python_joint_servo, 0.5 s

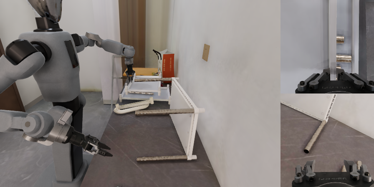R joints -116 63 60 130 6 -23 -28, 353 -351 147, 82 14 -55, 36 -88 31, 63. L joints 150 -5 -96 -94 7 0 73, 340 580 120, 4 7 -100, -100 7 -3, 14. Camera 514 -856 646, -5 91 -41, 100 6 0
right.servo_j([-2.025, 1.108, 1.045, 2.276, 0.099, -0.402, -0.488])
right.gripper.move(0.063)
left.servo_j([2.621, -0.094, -1.678, -1.643, 0.130, -0.007, 1.272])
left.gripper.move(0.014)

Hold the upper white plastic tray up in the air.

right.servo_j([-1.986, 1.016, 0.803, 2.259, -0.322, -0.245, -0.249])
right.gripper.move(0.062)
left.servo_j([2.497, -0.313, -1.816, -1.823, 0.083, -0.341, 1.191])
left.gripper.move(0.000)
